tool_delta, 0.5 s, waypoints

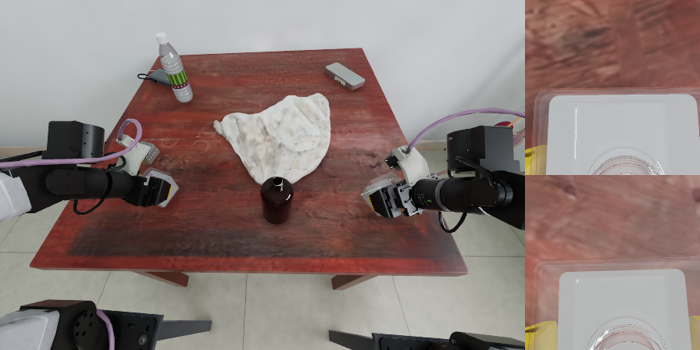R 275 434 240, -23 83 50, 92 2 39, 68. L -289 429 275, 21 84 50, 93 -2 -37, 68. Camera 502, -3 82 57, 100 4 0

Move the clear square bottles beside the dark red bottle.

R502335493514503477477 L492698485478503536478
